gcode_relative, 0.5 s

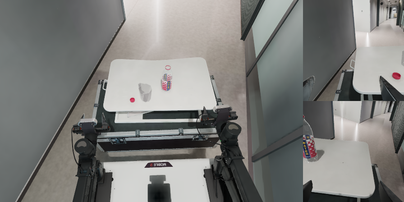R 274 -292 170, 99 6 -12, 7 -100 5, 88. L 249 311 173, 100 5 4, 5 -100 -8, 88. Camera -161 13 904, 55 1 -83, -3 -100 -3

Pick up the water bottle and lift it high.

T1 G91 G1 X57.1 Y37.8 Z14.6 A0.1 B2.4 C9.9 S87.8
